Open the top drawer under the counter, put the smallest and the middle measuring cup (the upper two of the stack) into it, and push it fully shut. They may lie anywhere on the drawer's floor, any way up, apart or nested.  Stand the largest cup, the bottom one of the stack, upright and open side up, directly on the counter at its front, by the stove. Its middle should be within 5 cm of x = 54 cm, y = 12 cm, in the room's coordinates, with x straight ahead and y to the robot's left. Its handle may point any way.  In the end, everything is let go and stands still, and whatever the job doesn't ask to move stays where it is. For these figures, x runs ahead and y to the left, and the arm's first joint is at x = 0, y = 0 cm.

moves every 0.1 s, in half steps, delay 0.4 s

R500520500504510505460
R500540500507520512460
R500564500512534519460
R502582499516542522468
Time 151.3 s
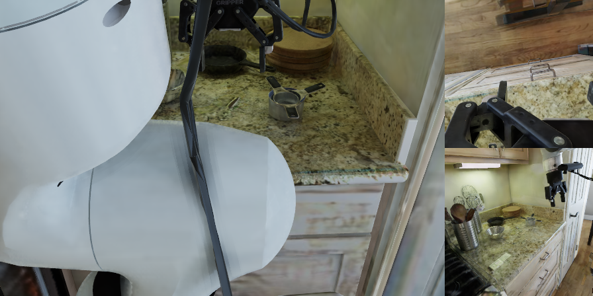C535 R509575402503598479401507515088e488473302

R504588498517546523478
R501590497517548525488
R499588498517548525500
R499586498517548523500
R502584499517548523500
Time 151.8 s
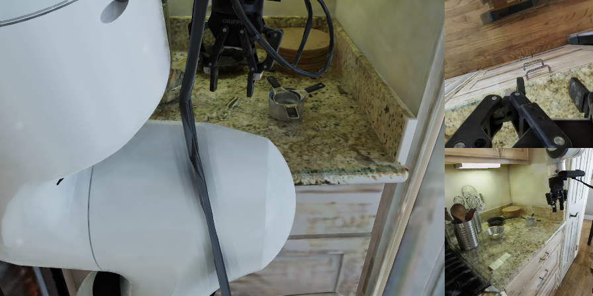C535 R509583402493598484404497529048e489473303

R502584499517548523500
R504584498518548523500
R504586500518546523500
R504588500518544523500
R503588501516542522500
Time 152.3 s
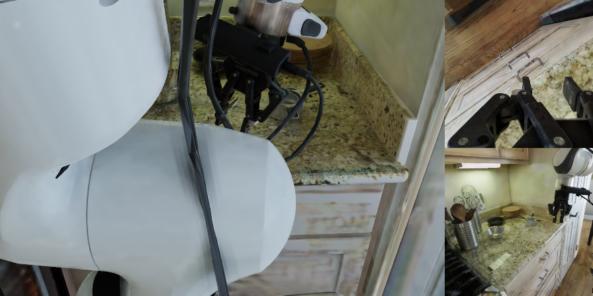C535 R509601402473596501421477557041e492473307

R506590499515542520500
R509590501515542520500
R512592502514542518500
R515594500513542516500
R517596504513542516500
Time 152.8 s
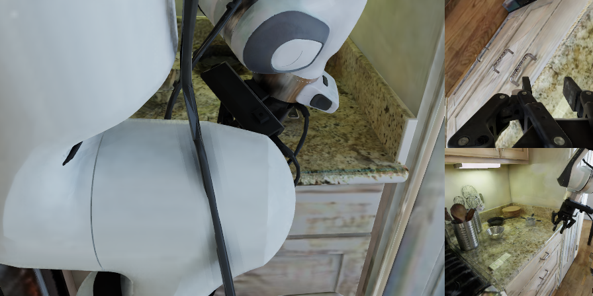C535 R508616402460589522447458573041e495473317

R517596508515540520500
R514598518519536518500
R517602523522530517500
R518594523521524513500
R517588523518514507500
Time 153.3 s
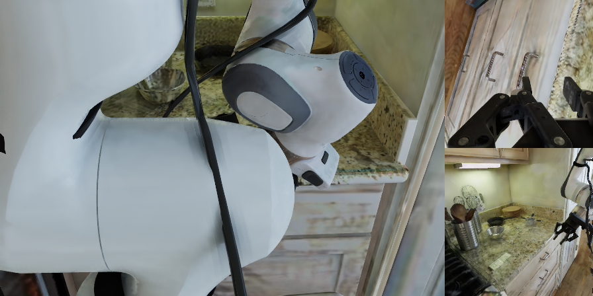C535 R507632400457579543477444580041e496478336

R511578526517508504500
R506566528516504502500
R503554527516502502500
R503544523513500501500
R506536519512502502500
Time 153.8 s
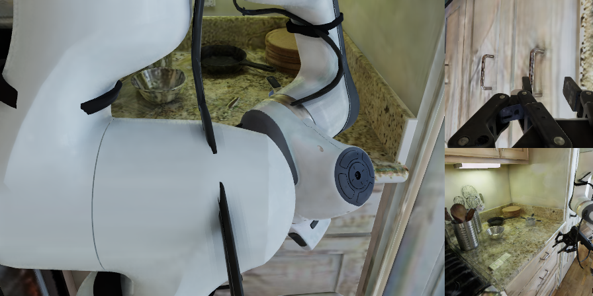C535 R507646402457569558495433574041e499488357

R509524516509502501500
R509520516508502499500
R506518515510502498500
R504518515511502500500
R502520514511502500500
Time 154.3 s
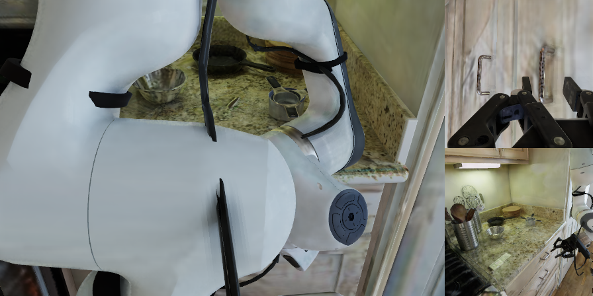C535 R505654405455564563496429570041e501498368

R506518513508502499500
R507514510
R508508509
R508504509
R508502509
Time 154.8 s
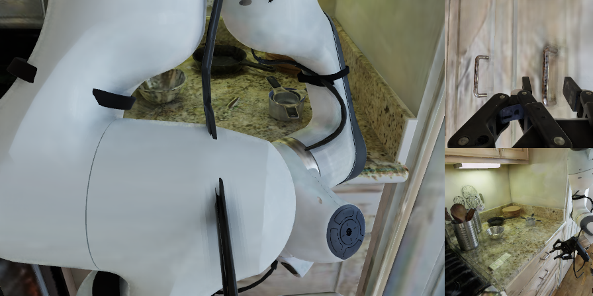C535 R505657406455561565497426567041e502501371

R508502509
R508502509
R508502509
R507502506
R504502505
hold
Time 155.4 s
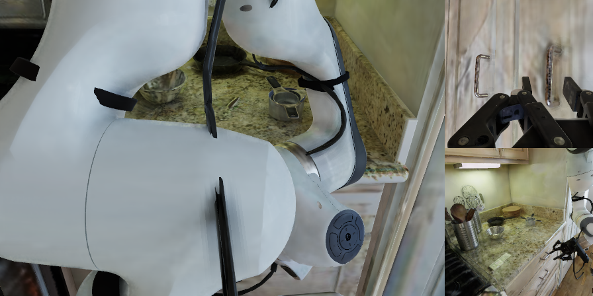C535 R505658406455561566496425566041e503503372

hold
hold
hold
hold
hold
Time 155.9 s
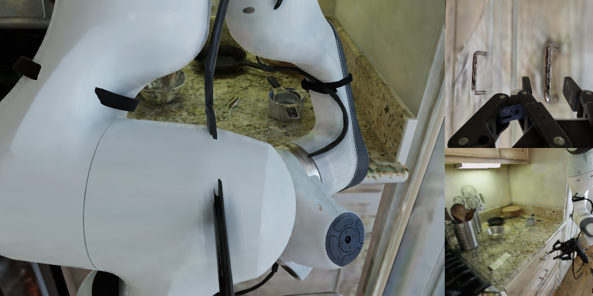C535 R506658408456560567496424565041e504504373

R493508509
R488516518
R482524525
R480530528
R480532528
R481532526
R486524519497498499493
R491518510496496500493
R496512506495498498484
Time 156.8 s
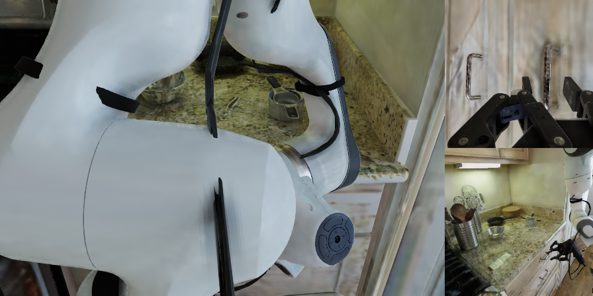C535 R503660412456559568498424564041e503506375

R495508504495498498490
R495506504495498498468
R493506503495498498477
R494506502495498498480
R494510501493498499490
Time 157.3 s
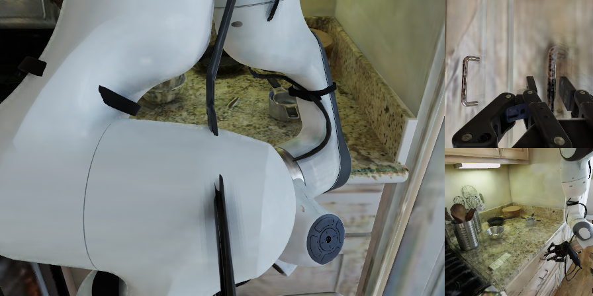C535 R502663415456558568497423564023e503509377

R494510487485500496490
R495510474476500495490
R498510455462502492490
R499510437452504490490
R500510419448504490490
R502508403446504491490
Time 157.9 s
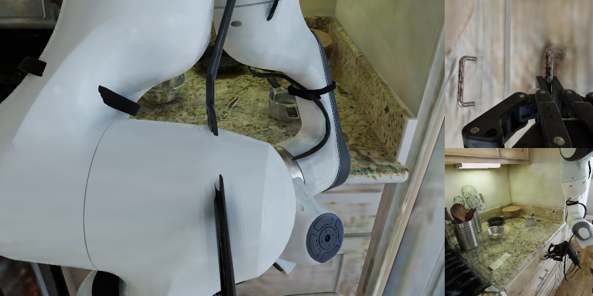C535 R501663416456558568497423564010e502508376

R503508386450502491490
R504506372453502492490
R503506370460500493490
R505504374465500495490
R503502396472500497490
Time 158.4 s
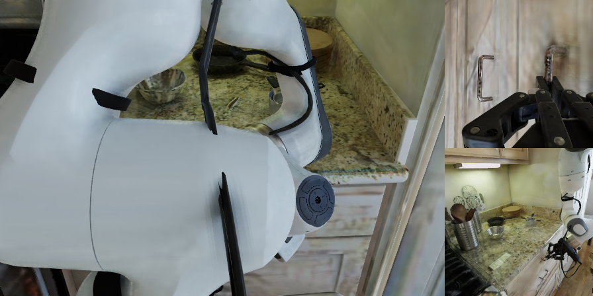C535 R502663412461574555496439579010e497502373

R502500419479498496490
R502498438481498497490
R501496452486498497490
R500496459486498497514
R501494461487498499514
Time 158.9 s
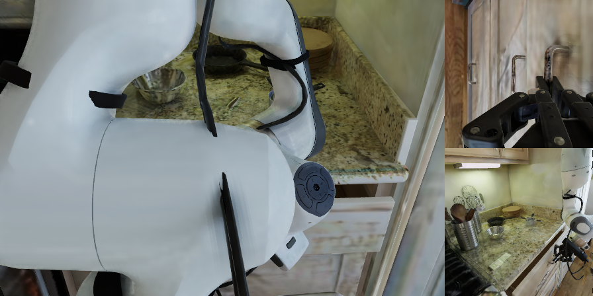C535 R503663399463580546496449586010e495499370

R507460460488498498514
R512424467494498501505
R524390479498498501500
R528364490503498503500
R522362506506500504521
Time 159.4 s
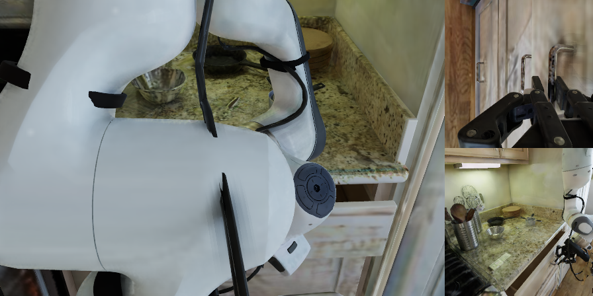C535 R503664396463582544496451587024e496496367

R513370516506502504521
R500414530506502504532
R489456541505502502523
R487498536503500503513
R487528530
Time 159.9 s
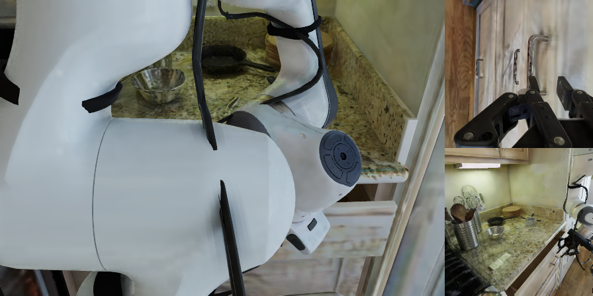C535 R509647397462581544494450587037e496487357

R491544524
R496558517
R500558511
R501554508
R504534479488498498500
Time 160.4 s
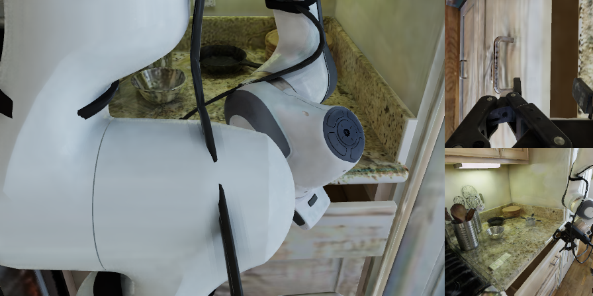C535 R508643404461579548496446584060e496484352

R506516452478498499500
R507500425470498500500
R509494398459498500500
R508494397462500497500
R510492381457500497476
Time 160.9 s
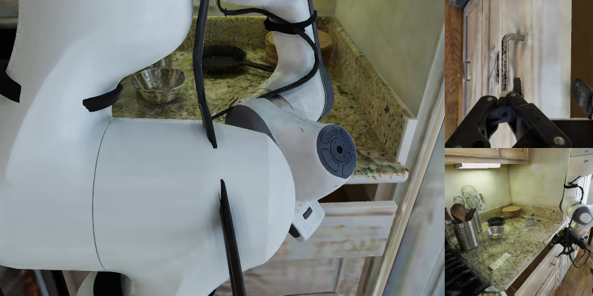C535 R507651404461580546496449586060e496489359

R509490368455500496476
R509492379459500496479
R508498371458500494489
R506500371459500496500
R503498386462498497500
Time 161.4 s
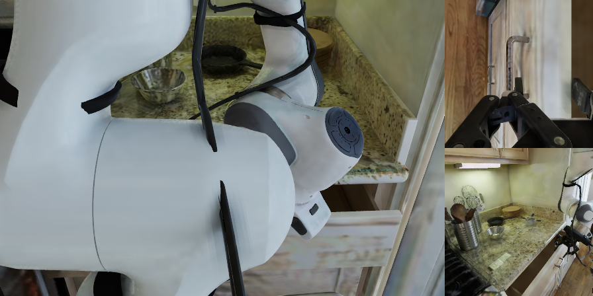C535 R508649394458585531496464593047e496487356

R502496408470498496500
R501496421474500496500
R498492434477500497500
R497490442479500496500
R497490447483500496500
